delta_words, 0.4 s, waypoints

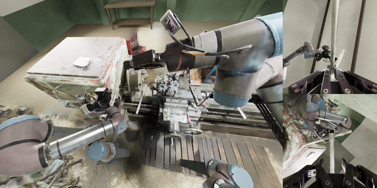R -46 196 241, -93 30 18, -35 -68 -65, 60. L -129 303 220, 70 -71 -2, -68 -67 30, 12. Camera 1162, -6 83 55, 100 7 0

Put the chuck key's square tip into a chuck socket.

R right 6 up 1 tipaway 0 open 1 L right 0 close 12
